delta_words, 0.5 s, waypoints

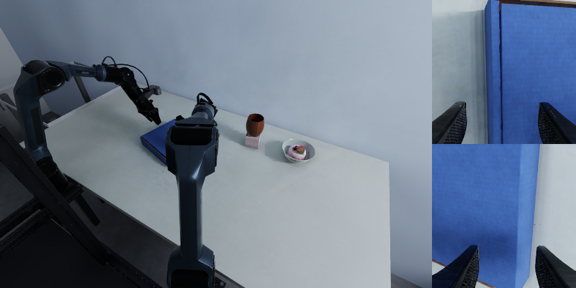R -113 563 629, -35 88 32, 62 48 -62, 44. L -272 567 786, 36 93 1, 67 -24 -70, 56. Camera 657, 0 67 74, 100 0 0

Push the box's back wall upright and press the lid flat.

R right 10 up 16 near 6 tipright 1 open 1 L left 4 up 20 away 4 tipaway 0 close 1
